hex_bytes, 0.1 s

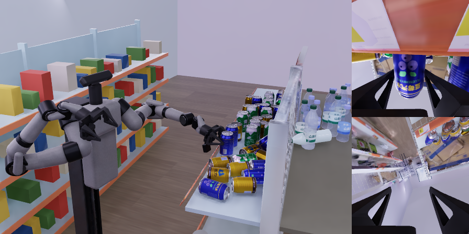R -255 517 1262, 81 36 -47, 57 -30 76, 89. L 240 721 1640, 77 21 -60, 62 0 79, 68. Base. Camera 795, 0 34 94, 100 0 0

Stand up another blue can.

8008008008008008000317E88008018007F6805167800800800
